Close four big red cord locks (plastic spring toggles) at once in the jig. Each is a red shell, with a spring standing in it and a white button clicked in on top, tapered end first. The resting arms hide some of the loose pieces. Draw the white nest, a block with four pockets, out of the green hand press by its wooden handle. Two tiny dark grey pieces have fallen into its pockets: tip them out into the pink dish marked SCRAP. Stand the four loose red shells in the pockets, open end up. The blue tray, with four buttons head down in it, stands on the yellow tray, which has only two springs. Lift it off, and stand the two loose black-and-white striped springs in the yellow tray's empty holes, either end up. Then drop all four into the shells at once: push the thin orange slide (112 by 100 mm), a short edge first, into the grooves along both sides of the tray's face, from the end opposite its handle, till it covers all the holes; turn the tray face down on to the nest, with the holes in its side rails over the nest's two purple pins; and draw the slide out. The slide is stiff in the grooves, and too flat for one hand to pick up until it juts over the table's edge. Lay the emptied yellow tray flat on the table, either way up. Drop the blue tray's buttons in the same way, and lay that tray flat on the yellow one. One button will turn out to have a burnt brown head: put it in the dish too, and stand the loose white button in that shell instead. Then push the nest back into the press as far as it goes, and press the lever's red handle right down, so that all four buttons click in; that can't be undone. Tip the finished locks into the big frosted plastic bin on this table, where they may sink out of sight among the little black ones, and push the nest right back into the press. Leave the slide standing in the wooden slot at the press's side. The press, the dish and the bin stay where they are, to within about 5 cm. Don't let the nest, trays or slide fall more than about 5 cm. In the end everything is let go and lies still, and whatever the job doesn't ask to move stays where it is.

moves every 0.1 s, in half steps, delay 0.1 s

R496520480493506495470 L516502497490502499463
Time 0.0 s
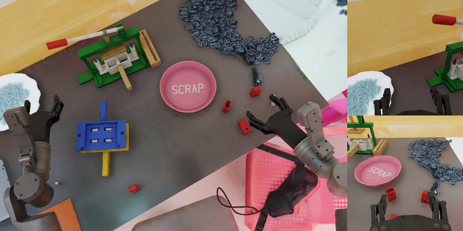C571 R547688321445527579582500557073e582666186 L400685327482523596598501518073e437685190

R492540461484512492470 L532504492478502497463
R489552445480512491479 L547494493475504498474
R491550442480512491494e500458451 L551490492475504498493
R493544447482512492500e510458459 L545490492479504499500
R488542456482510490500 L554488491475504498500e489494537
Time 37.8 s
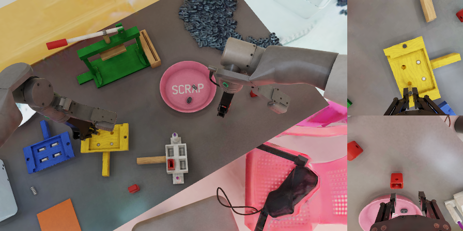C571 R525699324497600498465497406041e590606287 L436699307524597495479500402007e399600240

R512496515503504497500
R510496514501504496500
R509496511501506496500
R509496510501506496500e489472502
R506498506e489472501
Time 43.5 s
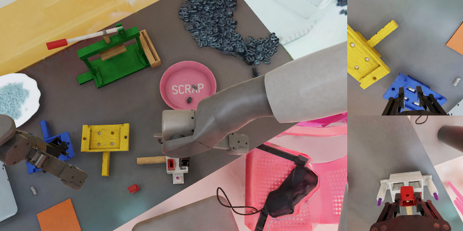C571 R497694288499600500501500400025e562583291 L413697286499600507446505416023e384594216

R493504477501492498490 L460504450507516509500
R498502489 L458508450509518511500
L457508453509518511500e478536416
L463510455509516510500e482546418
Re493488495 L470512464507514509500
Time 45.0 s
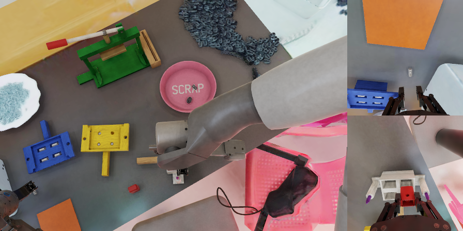C571 R496695284500600500505500400025e557579290 L391703266480594526421500439023e376610179

L500508494501506503500
L503504497
L504502499e500510494
L504500501e499510496
hold
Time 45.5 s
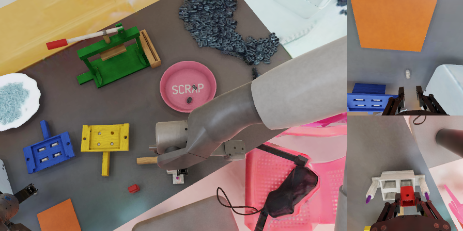C571 R496695284500600500505500400025e557579290 L390704266479594527420499441023e376611178

hold
hold
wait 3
R502512501 L501516503500496500495
R504522501 L499532504500494500495
R506520502 L497528501
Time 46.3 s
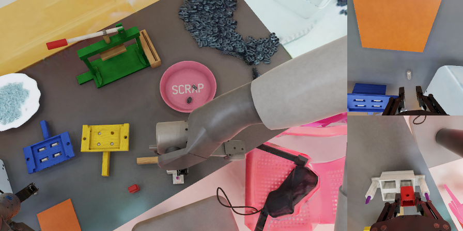C571 R496696284500600500505500400025e557580290 L391706266479594527421500439020e376612178

R503518503 L496524501
R501516503 L497522503
R499516502 L497522501
R499514502 L497518501
R499514502e506520506 L497516503
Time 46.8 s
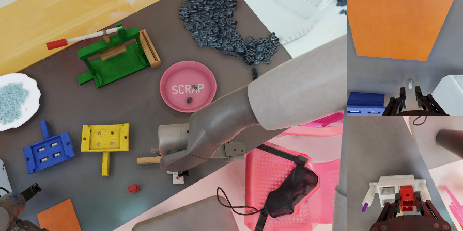C571 R496700284500600500506500400025e556582291 L390711267479594527421500439018e376612182

R501514503e507522509 L497516503
R499516502 L497516501e499510504
R499514502 L497516501e499510502
R499510502 L497510501500500500481
R499504502 L498504499500500500482
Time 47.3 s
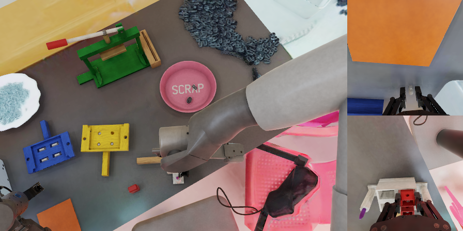C571 R496703284500600500505500400025e556586293 L390714267479594527421500439014e376613184

L501500498500500500491
L500498500500500500494
L500500500500500500494
L500500500500500500494
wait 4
R500500500499500502514 L502478501501498498494
L502456501501498496494
R501476498 L507454511503488484494
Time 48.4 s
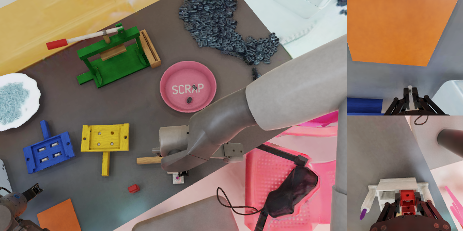C571 R496703285500600500505500400031e556585292 L390712266479594526422500438007e376613183

R501452496498500499494 L514466515505478474494
R509450511500516500504 L514472522505474472494
R519462524502532501506 L516472522504474472494
R536474538502538501507 L519472524504474472494
R544480545500540500500 L521474526505474472494
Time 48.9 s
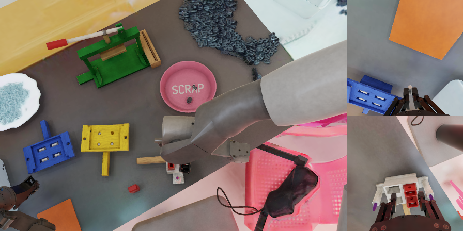C571 R499695287500600500491500400040e562581290 L395705269498597525437518424007e376612179

R548484551500540500500 L524478527505476472494
R551486556502538501500 L525480526505476474494
R538492543502526501500e553516495 L516486520502484482494
R538494543500524500500e554526496 L517486519501486484494
R543498540497528501500 L524486523502482482494
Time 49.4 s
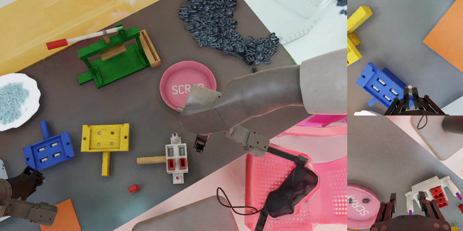C571 R511692299500600500460500408041e575581287 L402700275515595529461533414007e376612180

R544498545499528502500 L524486523504484482494
R548498546500528500500 L524490521502484482494
R550498551500530500500e548524489 L525492519501482479494
R550498551500528500500e548532489 L526490522502484482494
R548504546499528502500 L526492522502484482494
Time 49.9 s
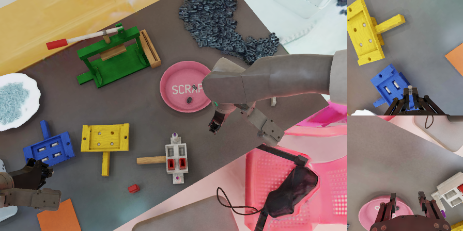C571 R522691310501600500441500419041e584585285 L409697280526591534479539410007e376612182

R549504549499530502500 L528492522503482480494
R551506549500530500500 L527494520501482479494
R551506549500530500500e528528493 L529494521501482479494
R552508552500530500500e530532493 L531494526501482479494
R544510543499528502500 L528496522502484482494
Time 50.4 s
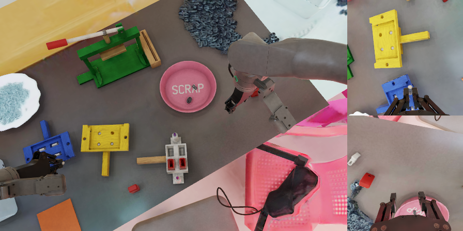C571 R536693324500600500421500439041e592590283 L417695286538583541504542410007e376613184

R544512543499530502500 L530496523503482480494e500514506
R549516547500536500500 L536496525502480475494
R539514535500526500500 L530498519500486481494
R536516531500528500500e510526501 L530500519500484481494
R536520536500536500500e510532501 L537498528503476473494
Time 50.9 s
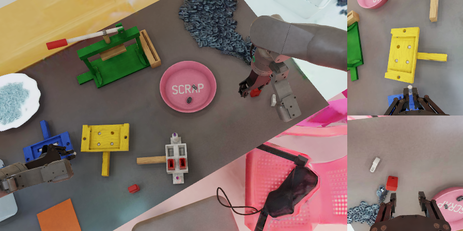C571 R546695334500600500408500461041e594594283 L425693292545574549527541413007e376615187

R532522530500534500500 L543502528502476471493
R519518519499526502500 L546504526502476471493
R511510510500518500500 L543504528502476469493
R507508505500510500500 L543506523500476468493
R502504501e507516498 L537508521500476470493
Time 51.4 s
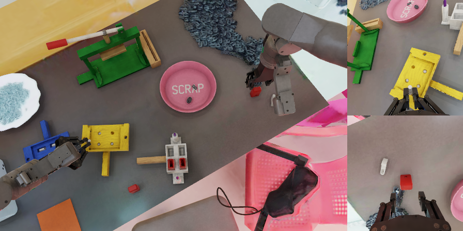C571 R551699339500600501402500480041e595598284 L435693300551559562557531424007e376618190

Re509518499 L535510521502476471493
L536512519502476469493
L533514516502478471493
L520512509500486483493
L513512506501488485493
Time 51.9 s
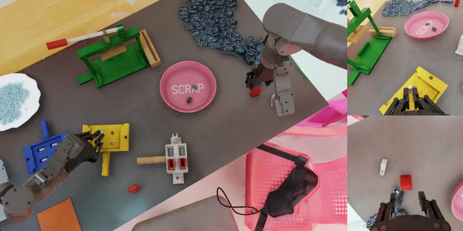C571 R551699339499600500402499481041e595599283 L442695305550546573576517437007e377623194

L512508508501486484493e505526504
L513514506500486483493e505528504
L511510506500490487493
L509510505500490487493
L507510505501486484493
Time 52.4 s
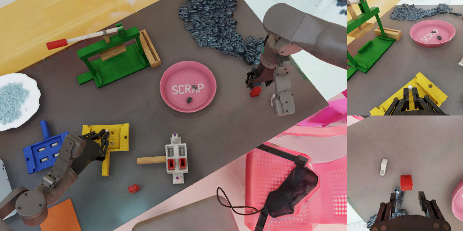C571 R551699339499600500402499481041e595600283 L445696307547539579584507446007e377627196

L506510502500490487493
L504510499498494493493
L501506503499496496493
L503504503502496494493
L501504503
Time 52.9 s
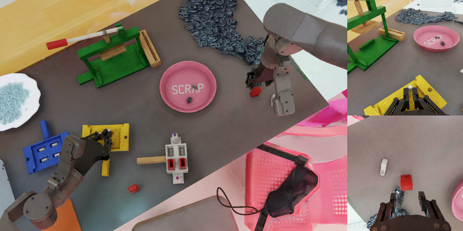C571 R551699339499600500402499481041e595600283 L446698307545534582588501452007e378630197

hold
hold
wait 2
R501514498 L499508502
R501528496 L499514504
R499524496 L499512504
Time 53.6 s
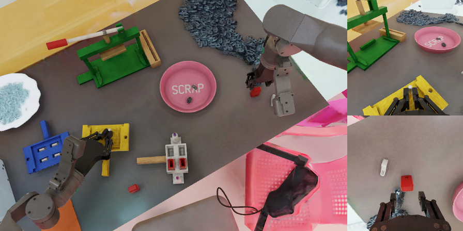C571 R551701339500600501402500481041e595600283 L446699308545534583588500452007e378631197

R499520497 L500510500
R497520501 L501510498
R498520499 L501510498
R497518501 L501508498
R497514501 L501506498
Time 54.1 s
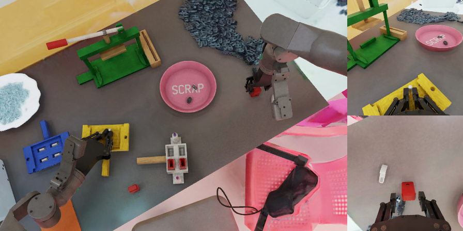C571 R551707338500600500402500481041e595602284 L445701308545534583588500453007e379632198

R498514499 L501510498
R496514501 L503512499
R496514501 L503510499
R497508501500500500460 L501506498
R498502499498500499460 L501504498
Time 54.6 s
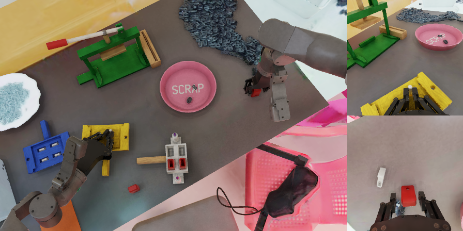C571 R551709338500600500402500481035e594604285 L445702308545533583588500452007e379633199

R497500501500500500471 L501504498
R498500499500500500475 L501504498
R498500499500500500475 L499504497
R498500499500500500475 L499504497
L499504497
L501504498
L501504498
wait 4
R498478499 L500502500500500500514
R496458499499500502490 L500500500500500500507
R482452496502496518490 L500478500502504501505
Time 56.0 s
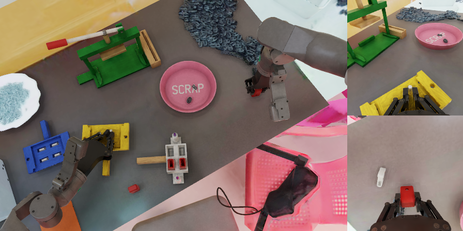C571 R551706338500600499402500481026e596603284 L445703308545534583588500452015e379632198

R469458491506492532490 L502454501504506499500
R457462483506492538490 L504432501515518499517
R448462480506492538490 L506424500522528499518
R442464478505492535490 L499430502523528500512
R438466476503492533490 L499434504522526499500
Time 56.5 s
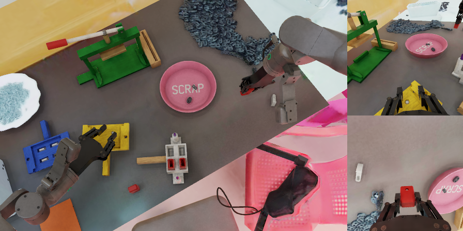C571 R539696334469595503408471473026e605603276 L448690306560525576578506437031e378629196

R458478481503494522490 L497456503515516501500
R458482481504494520490 L497462503515516501500
R445478477504494525490 L505458498517522500500
R447480475502494524490 L501460503517518500500
R447480475503494522490 L504464501517518500500
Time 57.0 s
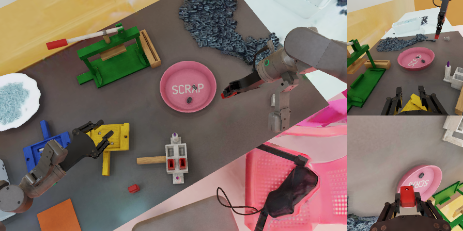C571 R526690328449586503418453467026e609605272 L448681306572515567566514426031e378628197

R441480473502494524490 L507464498517522500500
R441480473502494524490 L506466500515520499500
R443482474503494522490 L506470502515518499500e506514515
R440480473502494524490e503520497 L508472501517520500500e507516517
R438480470502494524490e503520499 L508476501517520500500
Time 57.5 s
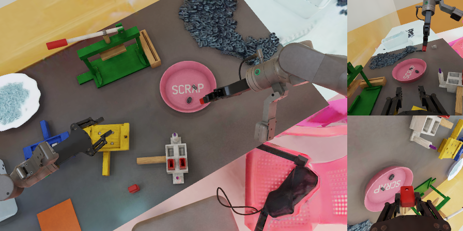C571 R510685322432573502432438461026e610607271 L451675304584507554551525417031e379629201

R438482470502494524490 L508480501515520499500
R436482470502492524490 L511482499515520499500
R436480470502492524490 L512484502515520499500
R436480470503494522490 L514486503517520500500
R435480469504494525490 L516490503517520500500
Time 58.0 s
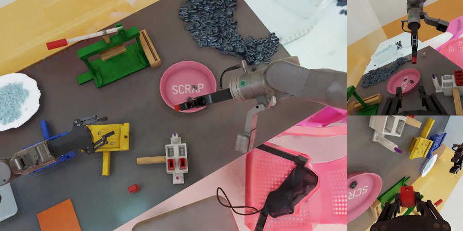C571 R494679316418557501449426457026e608611273 L454672303593500537535535413031e381633208

R437480468502492524490 L516492503515520499500
R441484469503492522490 L516496503513518500500
R445484475504494520490e485526514 L513500505511514499500
R453486475502494518490e488526511 L509500503509510499500e516524520
R462488481501496515490 L508500503509508499500e514522513
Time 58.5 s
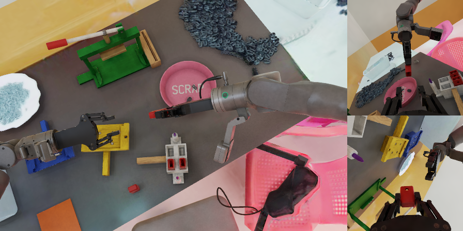C571 R480674310409541498465420452026e605614276 L458672303597497524522543413031e385636216

R479494488499498508490 L503496503505504498500
R484496490499498508490 L503496503503502499500
R482492492501496509490 L502496501
R484496492502496507490 L504496501504504499500
R487494495502498507490 L502496501
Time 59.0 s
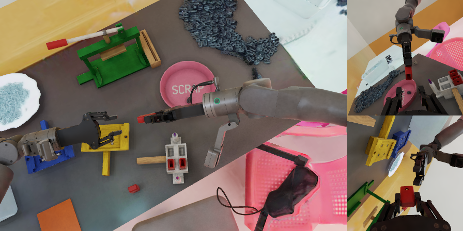C571 R474672307406532495474417451026e603616278 L459672303598496520520546413031e387639218

R487496495 L501496503
R491498497501500504490
R491496497500500506490 L502496501
R489496494500498506490 L502496501
R492498497
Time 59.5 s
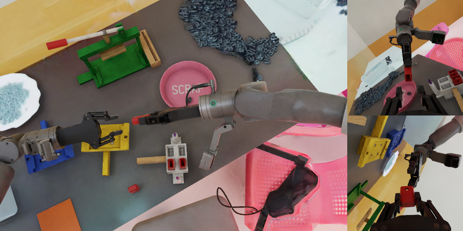C571 R471671305404527494479416450026e602618279 L459672303598496519519546414031e388639219

hold
L500496500
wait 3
L518494504
L534492505498498499500
L529492502
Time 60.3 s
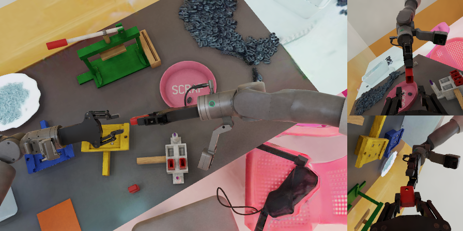C571 R471671305404527494480416450026e601618280 L462671304598496520520546414031e388639219

L523496502
L520498505
L525498502
L520498503e506512500
L516498501e506514500
